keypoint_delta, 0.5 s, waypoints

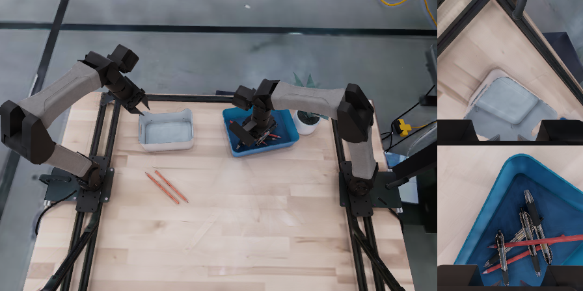R 193 955 520, 3 100 -2, -68 3 73, 23. L -224 859 523, 16 97 18, 69 -24 68, 24. Camera 1031, 2 91 42, 100 -3 0

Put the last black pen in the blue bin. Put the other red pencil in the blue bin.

R545419382466504519461493498 L499502499497502494503499500
